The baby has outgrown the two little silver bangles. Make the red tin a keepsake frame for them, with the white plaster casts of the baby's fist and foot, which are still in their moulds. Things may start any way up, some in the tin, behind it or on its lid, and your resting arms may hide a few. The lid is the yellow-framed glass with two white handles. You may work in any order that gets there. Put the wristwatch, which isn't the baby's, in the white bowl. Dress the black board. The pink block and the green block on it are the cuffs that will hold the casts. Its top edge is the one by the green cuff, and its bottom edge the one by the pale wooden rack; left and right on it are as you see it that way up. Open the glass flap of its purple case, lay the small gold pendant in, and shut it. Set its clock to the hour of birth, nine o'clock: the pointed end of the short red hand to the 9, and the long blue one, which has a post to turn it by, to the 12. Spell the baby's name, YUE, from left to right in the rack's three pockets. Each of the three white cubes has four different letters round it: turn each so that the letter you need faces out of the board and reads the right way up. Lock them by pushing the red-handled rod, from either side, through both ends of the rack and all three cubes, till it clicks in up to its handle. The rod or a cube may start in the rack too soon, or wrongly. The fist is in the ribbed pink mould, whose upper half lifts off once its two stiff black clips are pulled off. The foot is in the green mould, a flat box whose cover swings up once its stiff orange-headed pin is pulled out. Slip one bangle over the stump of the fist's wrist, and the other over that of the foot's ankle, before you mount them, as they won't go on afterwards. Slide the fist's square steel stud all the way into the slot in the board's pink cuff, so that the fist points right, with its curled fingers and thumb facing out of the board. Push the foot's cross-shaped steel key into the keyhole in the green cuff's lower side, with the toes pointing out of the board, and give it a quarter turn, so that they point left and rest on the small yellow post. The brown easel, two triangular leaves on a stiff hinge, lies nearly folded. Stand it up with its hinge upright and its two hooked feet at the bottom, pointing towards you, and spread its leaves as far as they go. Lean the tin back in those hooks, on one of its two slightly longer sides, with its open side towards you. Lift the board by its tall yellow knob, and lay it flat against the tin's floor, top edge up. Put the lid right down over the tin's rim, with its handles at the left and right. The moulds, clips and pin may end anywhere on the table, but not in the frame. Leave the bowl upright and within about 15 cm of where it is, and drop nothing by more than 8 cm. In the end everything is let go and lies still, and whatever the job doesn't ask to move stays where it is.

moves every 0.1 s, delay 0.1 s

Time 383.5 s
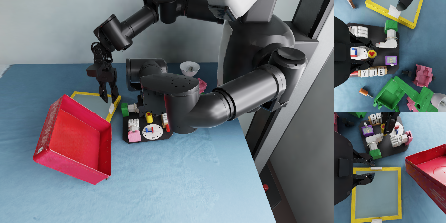C543 R432663439497598481401500513028e502574491 L481672424496594533599499515028e511580337

L500487503
L499492503
L498495502
L498495502
